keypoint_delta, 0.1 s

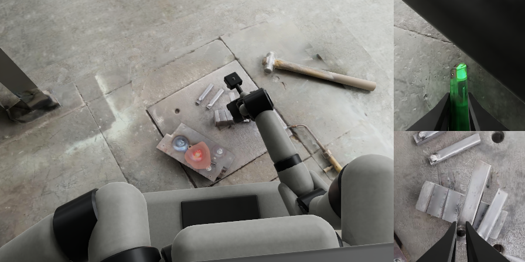R 132 888 442, -19 93 33, 87 0 49, 10. L -210 950 14, 52 68 51, 74 -7 -66, 19. Camera 985, 0 92 38, 100 0 0

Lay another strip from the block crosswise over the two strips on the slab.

R485499538491501484468501484 L493480503488499515507496497
